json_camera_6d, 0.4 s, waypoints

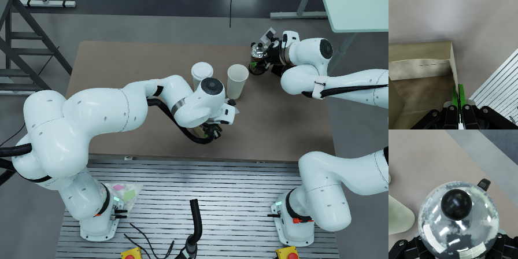R 281 -312 1297, -51 -11 85, 60 -76 25, 73. L 52 16 1193, -1 43 90, 58 74 -34, 4. Camera 1164, 0 -43 -90
{"right": {"position": [0.281, -0.312, 1.297], "rotation": [-0.620, -0.639, -0.455, 0.597, -0.761, 0.254], "gripper": 0.073}, "left": {"position": [0.052, 0.016, 1.193], "rotation": [0.814, -0.518, 0.261, 0.580, 0.738, -0.344], "gripper": 0.004}}

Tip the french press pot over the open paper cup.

{"right": {"position": [0.264, -0.329, 1.327], "rotation": [-0.415, -0.801, -0.432, 0.801, -0.547, 0.243], "gripper": 0.055}, "left": {"position": [0.031, 0.033, 1.182], "rotation": [0.946, -0.290, 0.148, 0.325, 0.854, -0.406], "gripper": 0.018}}
